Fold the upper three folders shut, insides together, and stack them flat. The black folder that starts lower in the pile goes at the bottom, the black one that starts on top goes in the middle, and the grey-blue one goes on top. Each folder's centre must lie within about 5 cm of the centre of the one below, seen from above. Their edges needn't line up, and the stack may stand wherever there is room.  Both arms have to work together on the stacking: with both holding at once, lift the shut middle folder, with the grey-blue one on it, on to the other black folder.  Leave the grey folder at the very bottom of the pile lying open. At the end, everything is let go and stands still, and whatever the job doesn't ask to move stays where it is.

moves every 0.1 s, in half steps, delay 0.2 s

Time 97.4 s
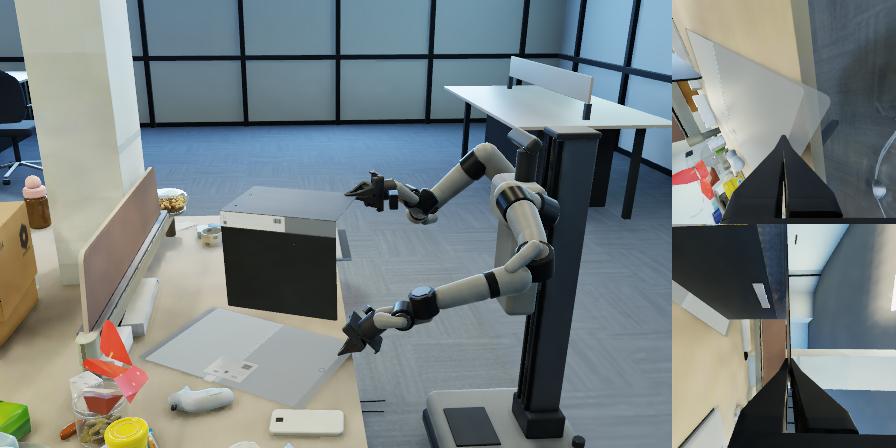C520 R505627648408502460499400499002e573666739 L500709582433573514572568485000e617648585

L508512500
L508512502
R501498518 L508502500
R500498536500498500498 L508490500
R502502574500494500498 L510468503
R500514600500494496498 L508444502
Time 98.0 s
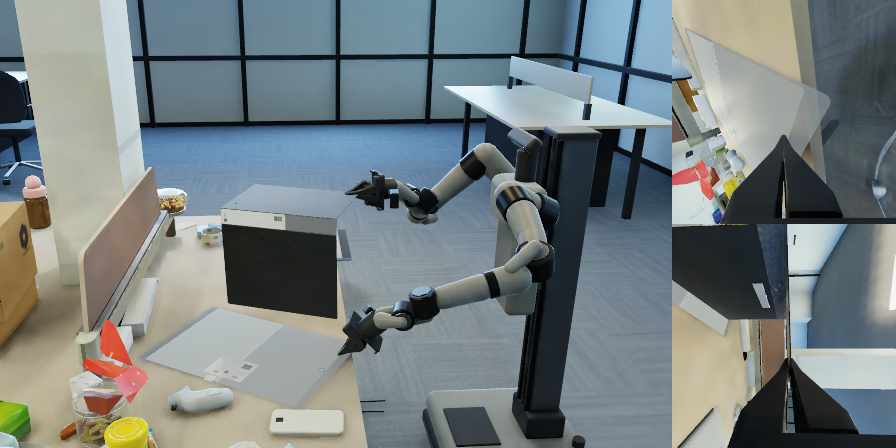C520 R506624651409500459500400500002e575667743 L500709583434574515572568485000e617646585

R499520618502494496498 L516430509503506512514
R499522616504492496498 L521418515506514528508
R503520616502492496498 L535426524510520535512
R506522614502492496498 L546448529510520533505
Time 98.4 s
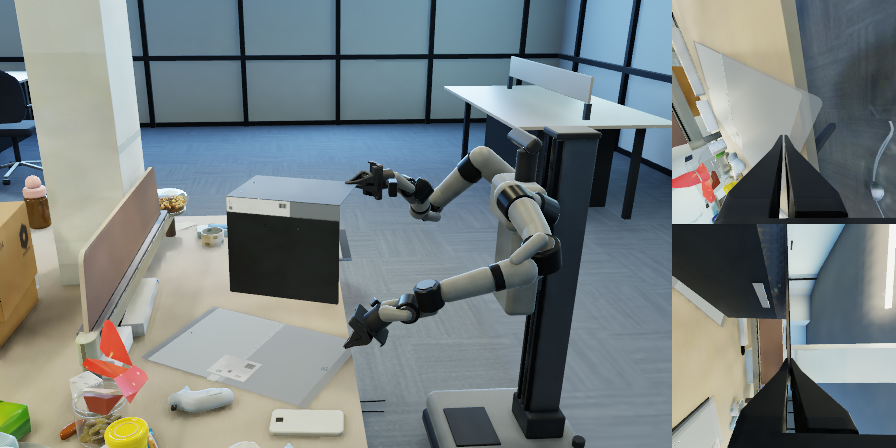C520 R506624673411499455501400501002e583667761 L505701587431569522567572483009e621640584

R508524611502492496498e591266671 L548448533512520533511
R504510636508496498498e614252647 L546442533510522535508
R499490664506502502498e634298604 L542442528508520535511
R501492660506500500497e633334562 L542446532508520531507
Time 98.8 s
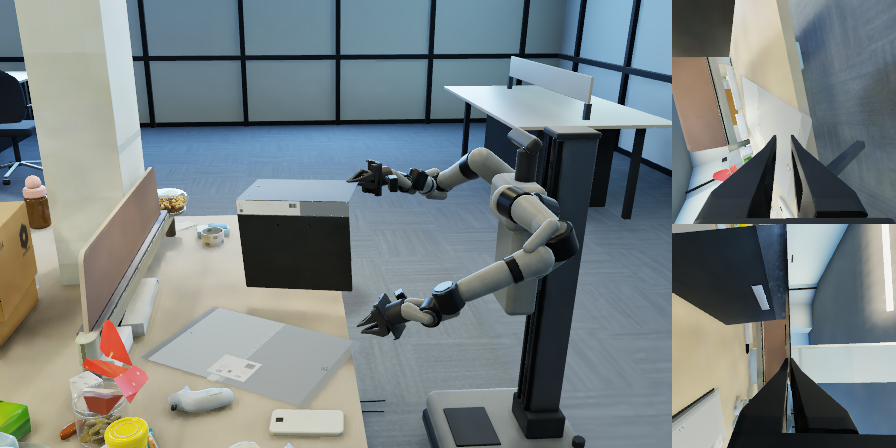C520 R507628691415500448498400502003e597649783 L516695595423550539547586482020e627632583

R502510640506498496497 L529456524507516522506
R499524630502496494497 L513460513503510518500
R497524626502498494497 L502466504499504512500
R497516620502498496497 L496474502500502506500
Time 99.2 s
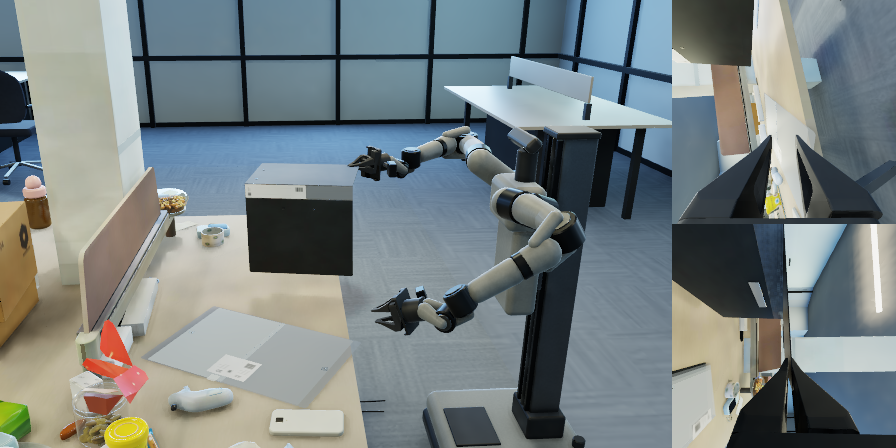C520 R509626719417499444501400501003e618620793 L523690600421536550532593484029e630628583

R497536562 L492474498
R491558514498502494497 L492474498
R495576452496500494497 L490474497498500506500
R492582419496498496497 L490474497498500506500
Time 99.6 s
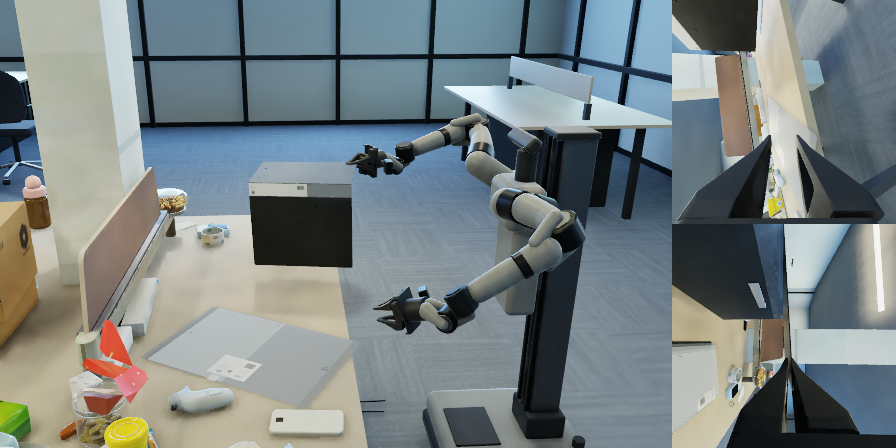C520 R508631734417500444501400498003e622615793 L524690601422536551532593484029e630628583

R491572399496498496497 L492476496
R489566397496500494497 L494480498
R489576403496498494497e439610481 L496488498
R489588411496498494497e444598467 L498494500
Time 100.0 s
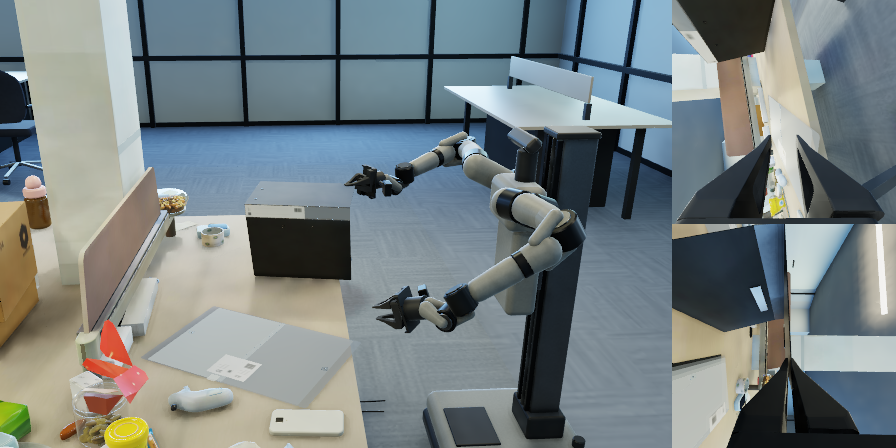C520 R506644715417499444502400498003e613633794 L523688601421535550531594483029e630627583

R488580423 L498496500
R486572433 L498496500
R495592444496500494498
R498596460498500494498
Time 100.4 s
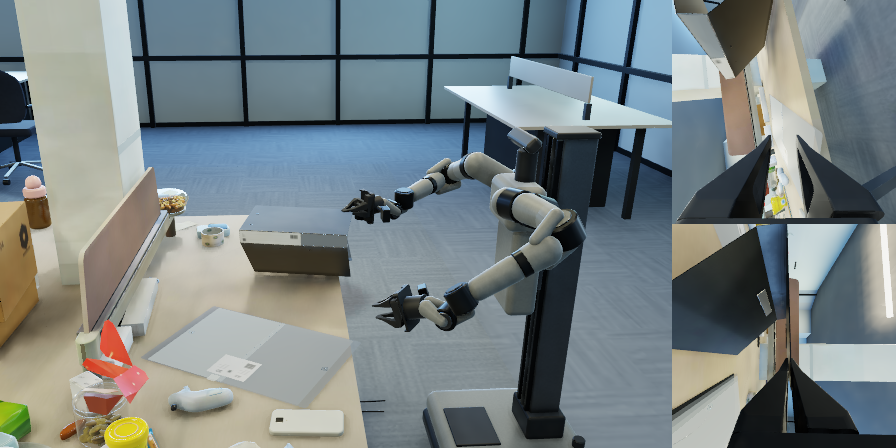C520 R504660699418499443502400499002e604654789 L523688600421535550530594483029e630627583

R497596476
R497588480
R501580482
R505574482496498496498e511558475
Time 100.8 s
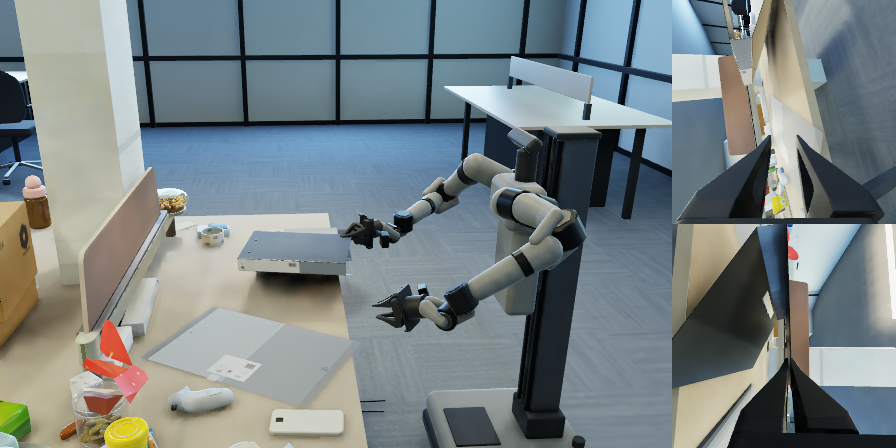C520 R502679694417500444501400498002e601668782 L523688600421535550530594483029e630627583

R505562488e517556479
R504560492
R505556488
R501548484
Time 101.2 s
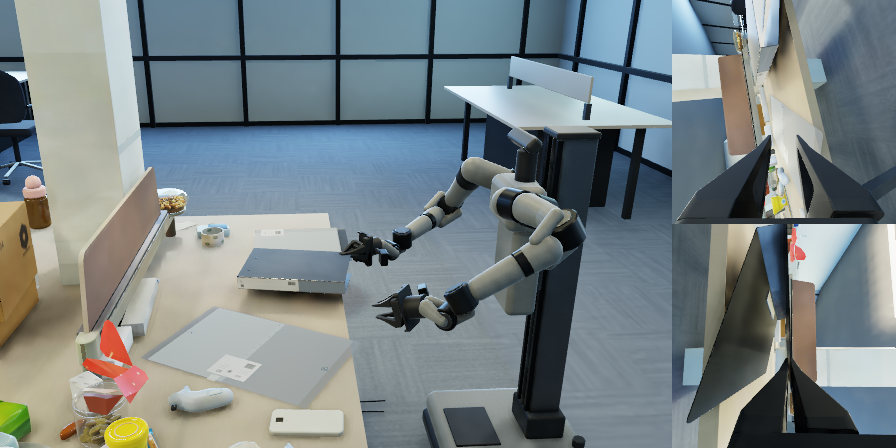C520 R503692691417500444500400499002e602677777 L523688600421535550530594483029e630627583

R503546474e512546471
R504544468e514550467
R503536478502498494498
R505530486506498492498
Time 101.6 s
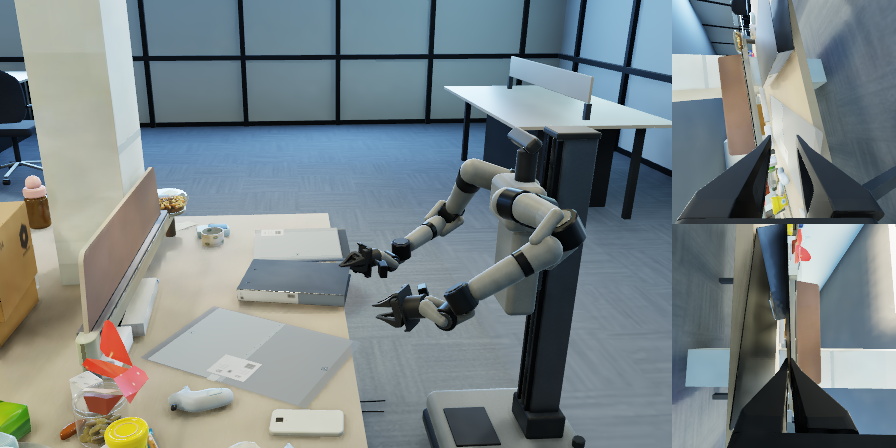C520 R502699688417499444502400500002e603683773 L523688600421535550530594483029e630627583

R504524496506498492498
R504520498504498494498e510508499
R504520502502500494498e510508499
R506524502502500492498
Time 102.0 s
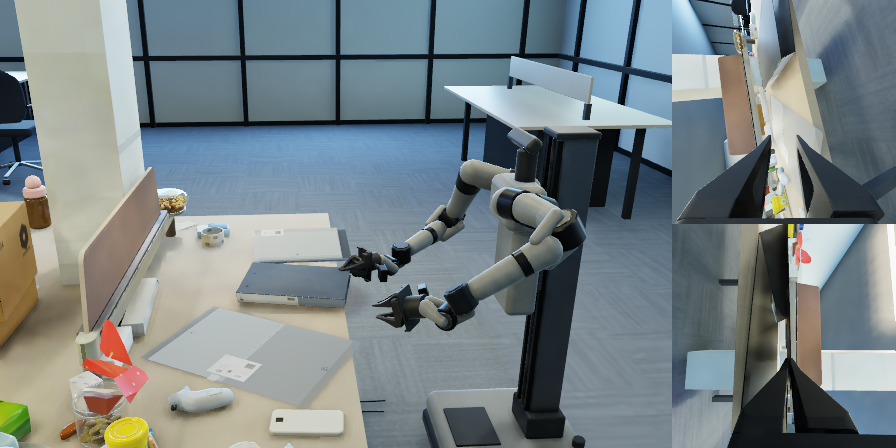C520 R502699686418499443503400498002e603686771 L523688600421535550530594483029e630627583

R506524500502500492498
R506522500502500492498
R504516502500500494498
R502514504
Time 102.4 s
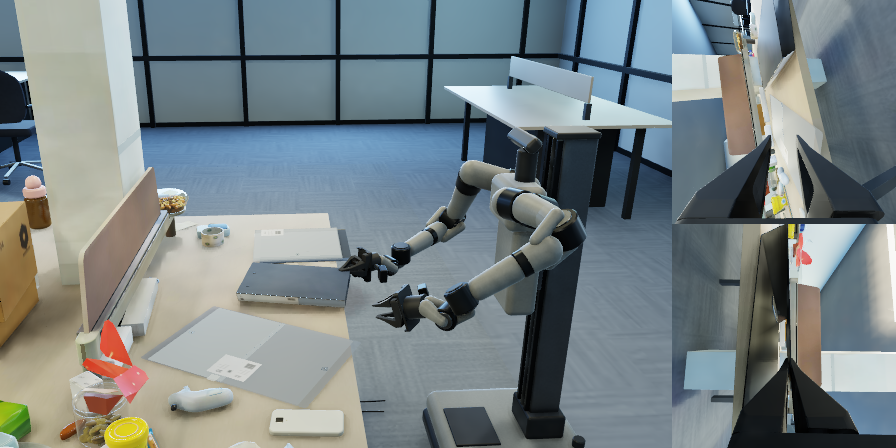C520 R502700686418499443502400498002e604687771 L523688600421535550530594483029e630627583

R502506502
hold
hold
hold
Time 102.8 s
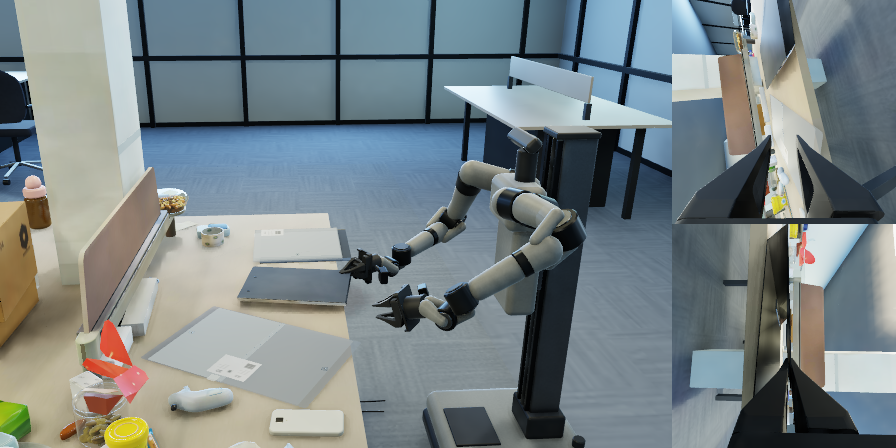C520 R502702686418501443500400498002e604687771 L523688600421535550530594483029e630627583

hold
hold
R500498498502500496514
R500498498502500494505
R498496500507500490510
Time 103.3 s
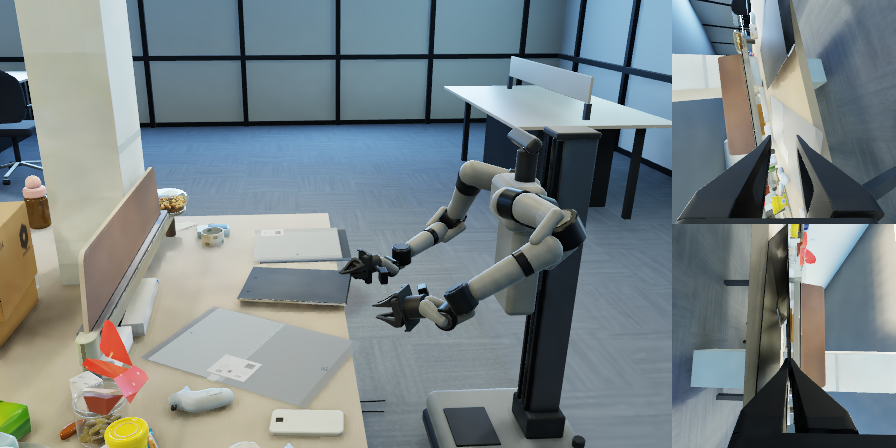C520 R502703687418503443499400497004e604687771 L523688600421535550530594483029e630627583

R498496500509500486506
R498494500511500483516e497486510
R496494500511502481511e495486510
R498498498515502475511
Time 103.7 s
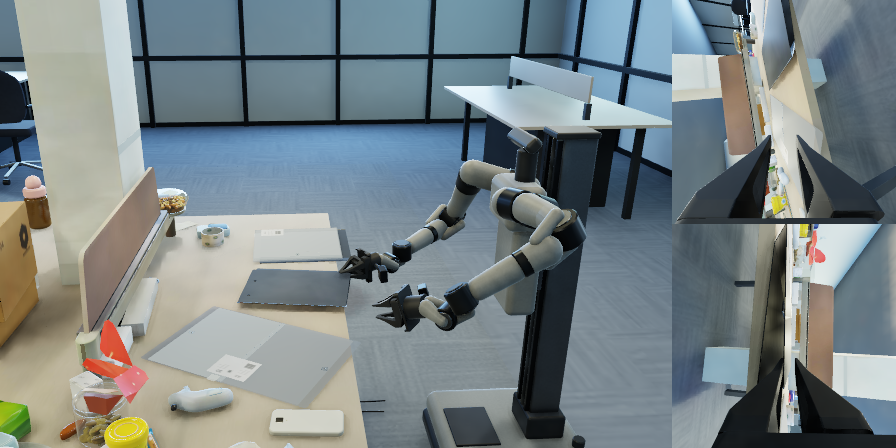C520 R502703686419514443489401492019e603684773 L523688600421535550530594483029e630627583

R496496500522500471506
R496490500524500471508 L501500526502500502500
R498492500524500469506 L501500550504502506500
R512494509515500477505 L502502580508504508500
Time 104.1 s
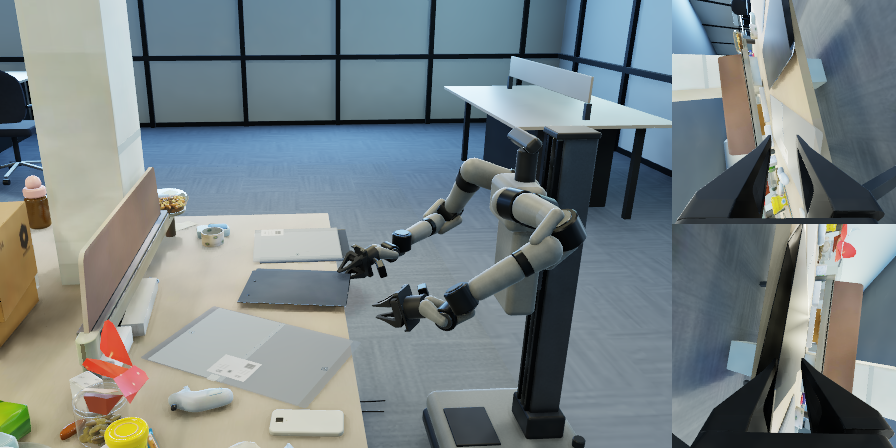C520 R501703686424537447469407479031e601680775 L523688601420534550530594483029e630627583

R523490517509500488500 L501504586505502510500
R538494528504500496500 L500504598507504510506
R548496537 L500502598507504510506
R557476549496500508500 L501504596507502510506
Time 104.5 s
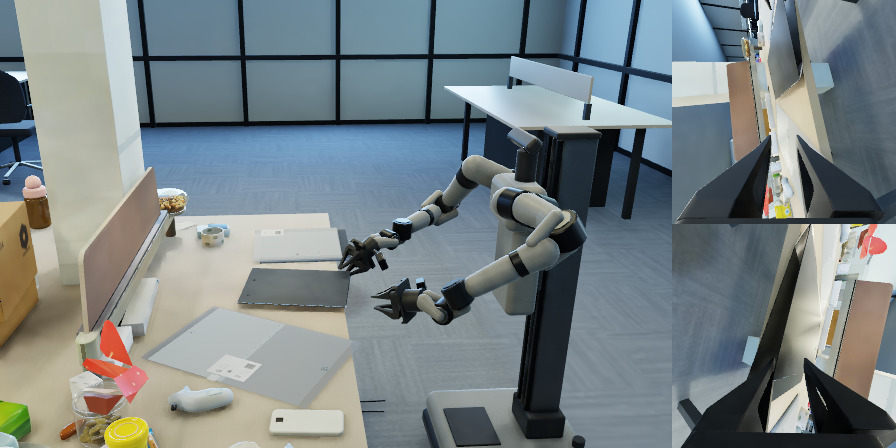C520 R505701688428549450460413472035e601673779 L523688618419527553523596486031e630629583

R559458559489500517500 L502508598510504509500
R539476590489504517500 L504514602510504509500
R520502611493506512500e541396550 L502512604508502508500
R511518623496506508500e530388538 L504516608508502506500
